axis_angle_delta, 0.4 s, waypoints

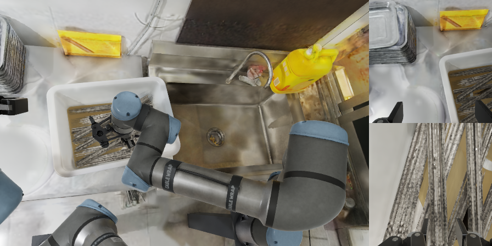R 392 155 61, 0 0 -100, 90 44 0, 36. L 375 424 416, 47 0 -88, -1 -100 -1, 88. Camera 146 196 955, 30 -30 -91, -10 -95 28

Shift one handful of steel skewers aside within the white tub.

right position: -0.5 -0.2 -1.3; rotation: 0.04 -0.02 -1.00 0.3; gripper: 3.7
